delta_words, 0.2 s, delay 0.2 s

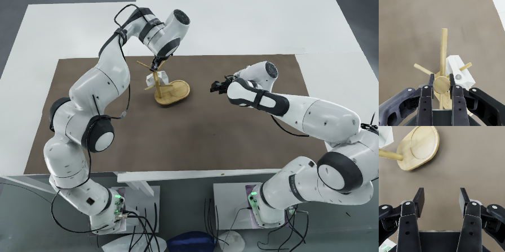R 139 912 658, -50 81 30, 86 49 12, 50. L -171 824 737, -43 89 13, 24 -2 97, 26. Camera 1118, 0 89 45, 100 0 0

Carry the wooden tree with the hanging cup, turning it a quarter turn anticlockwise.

R close 1 L left 4 up 3 near 5 ccw 1 close 26
